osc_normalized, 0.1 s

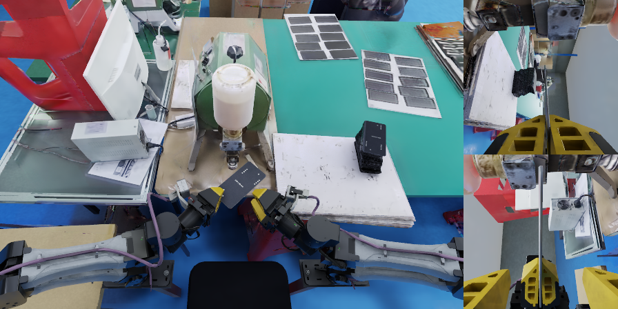R 152 -44 245, 68 73 -3, -1 -3 -100, 57. L 168 56 250, 74 -67 -3, 2 -2 100, 2. Camera -115 40 868, 55 -3 -84, -1 -100 2

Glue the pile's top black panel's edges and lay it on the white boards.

[0.010, 0.010, -0.001, 0.004, 0.002, -0.002, -0.19, 0.000, 0.000, 0.000, 0.000, 0.000, 0.000, 1.00]
